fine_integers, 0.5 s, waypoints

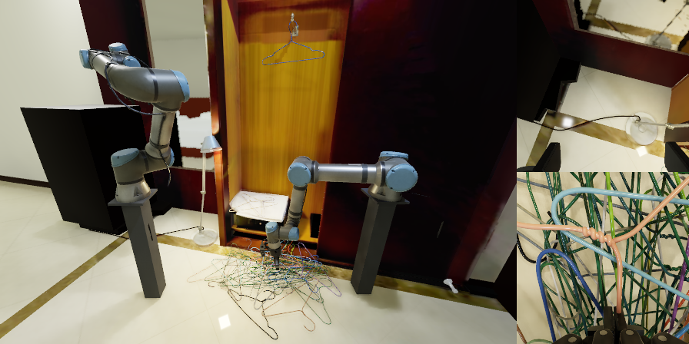R 65 -114 111, -4 -13 -99, 100 -3 -4, 4. L 380 710 1082, 49 0 -87, 1 -100 0, 88. Camera -946 46 1149, 93 -3 -35, -3 -100 1
6450,-11412,11064,22050,21396,-1905,374,38022,71016,108226,-30392,-110,-7924,8758

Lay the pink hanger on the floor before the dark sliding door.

6530,-11113,23909,22071,21407,-1834,37,38023,71017,108228,-30392,-110,-7924,8760
